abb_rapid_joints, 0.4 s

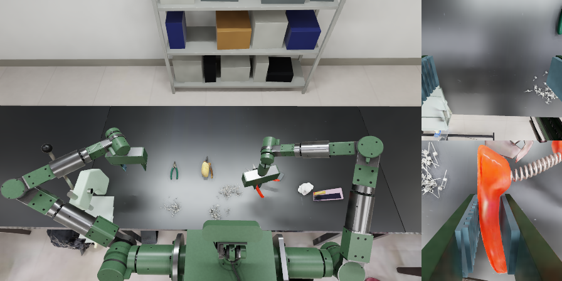R joints 33 82 -30 -101 121 63 61, 350 -150 83, 1 1 -100, 27 -96 0, 16. L joints -56 39 40 -118 -122 83 -55, 391 420 182, 0 1 -100, 4 -100 -1, 86. Camera -89 38 1206, 52 3 -85, 2 -100 -2
T_ROB_R: MoveAbsJ [32.7,82.3,-30.3,-100.7,120.7,62.6,61.1], vmax, fine, tool0;
T_ROB_R: g_MoveTo 16.0;
T_ROB_L: MoveAbsJ [-56.4,38.9,39.6,-118.0,-122.2,83.4,-54.9], vmax, fine, tool0;
T_ROB_L: g_MoveTo 86.0;

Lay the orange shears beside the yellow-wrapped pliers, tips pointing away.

T_ROB_R: MoveAbsJ [26.5,92.5,-30.4,-76.4,125.1,69.4,63.2], vmax, fine, tool0;
T_ROB_R: g_MoveTo 0.0;
